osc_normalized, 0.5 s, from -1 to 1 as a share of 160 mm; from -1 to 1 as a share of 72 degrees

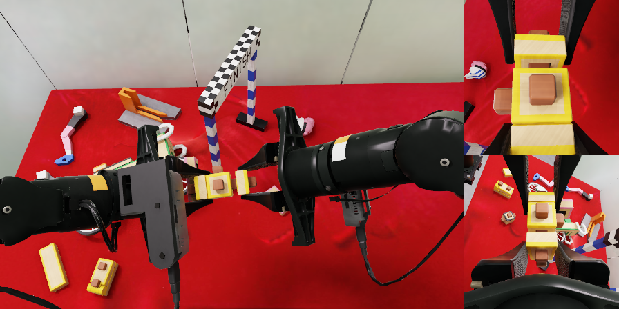R 211 -17 300, 23 70 -67, 91 10 41, 31. L 206 53 294, 34 -71 -62, -92 -11 -39, 31. Camera 13 -3 693, 52 3 -85, -1 -100 -4

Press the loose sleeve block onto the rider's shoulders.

[-0.024, -0.020, -0.075, -0.029, 0.017, 0.017, 1.00, 0.036, 0.001, 0.055, -0.017, -0.024, 0.015, 1.00]
